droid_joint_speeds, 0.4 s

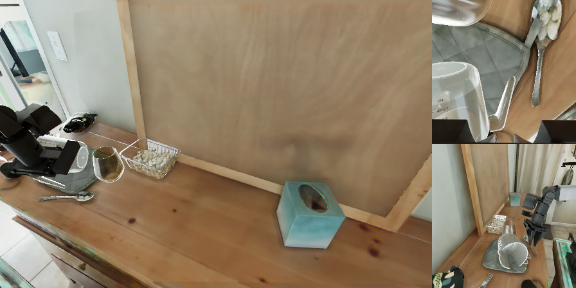R joints 3 78 71 -68 -15 67, 252 96 90, 24 27 -93, -84 -43 -34, 24. Camera 71 -577 531, 75 35 -56, 45 -89 4

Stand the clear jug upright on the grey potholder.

[0.53, -0.03, 0.19, -0.13, 0.60, -0.07, 0.67]
